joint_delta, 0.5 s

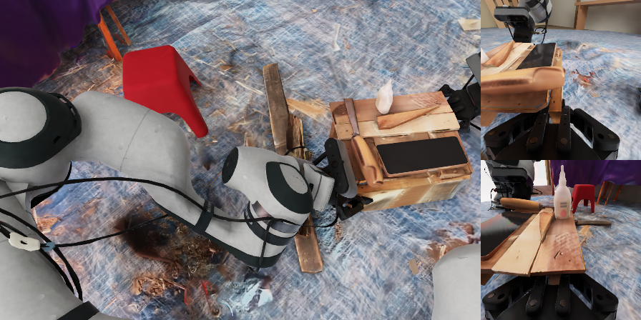R joints 92 -70 -118 -98 -12 106 -115, 512 -435 90, 0 83 -55, 100 0 0, 24. L joints -156 -72 107 -140 -33 202 111, 333 -243 93, -1 -82 -58, -100 0 1, 23. Camera 13 9 856, 51 2 -86, -9 -99 -8

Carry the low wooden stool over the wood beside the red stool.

R498503503496506502502476 L503496497497504500503477
